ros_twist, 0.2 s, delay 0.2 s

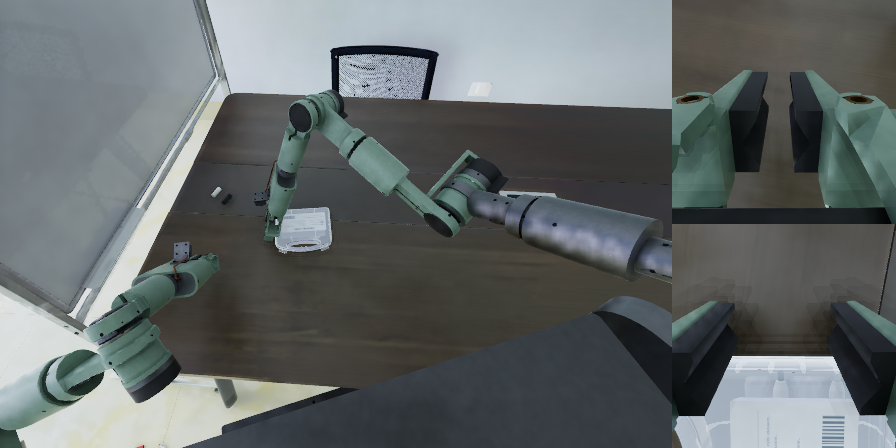R 621 8 27, 6 33 -94, 98 -19 -1, 46. L 534 160 75, 68 -9 -73, -14 -99 0, 11. Base. Head -17 53. Camera 107 -16 677, 58 -17 -79, -28 -96 0

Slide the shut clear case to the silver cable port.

right_twist: {linear: {x: -0.050, y: -0.195, z: -0.001}, angular: {x: -0.25, y: 0.08, z: -0.21}}
right_gripper: {position: 0.049}
left_twist: {linear: {x: 0.000, y: 0.000, z: 0.000}, angular: {x: 0.00, y: 0.00, z: 0.00}}
left_gripper: {position: 0.012}
cmd_vel: {linear: {x: 0.000, y: 0.000}, angular: {z: 0.00}}
head: {pan: 0.00, tilt: 0.00}
